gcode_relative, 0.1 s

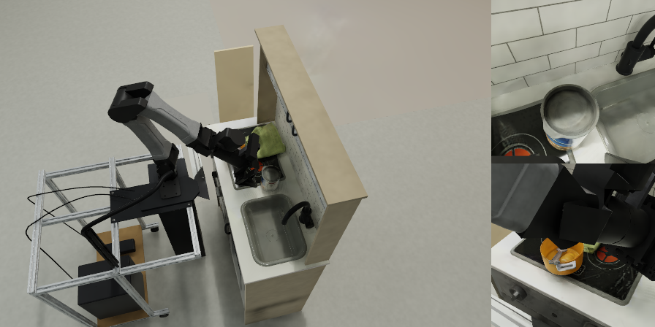R 300 -110 57, 76 -28 -59, -35 -94 0, 74. Camera 103 -773 1135, 14 55 -82, 97 -23 0

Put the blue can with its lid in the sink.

G91 G1 X2.7 Y-1.2 Z-3.0 A0.3 B0.2 C-0.1 S74.0
